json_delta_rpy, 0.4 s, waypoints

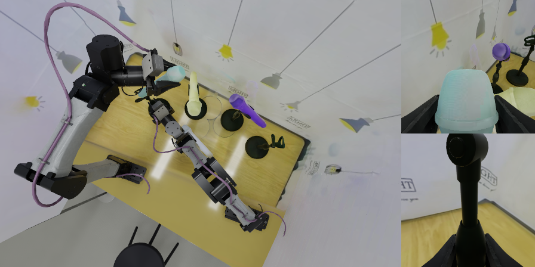R 331 270 124, 50 87 0, 87 -50 0, 24. L 393 150 357, 47 -83 -32, -87 -49 0, 51. Camera 205 -8 856, 9 4 -99, 35 -94 0

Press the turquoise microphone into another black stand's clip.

{"right": {"rotation": {"roll": 0.0, "pitch": -0.1, "yaw": 0.0}, "grip": 0.00}, "left": {"position": {"x": -6.1, "y": 10.9, "z": -12.1}, "rotation": {"roll": -0.1, "pitch": -0.5, "yaw": -0.7}, "grip": 0.11}}
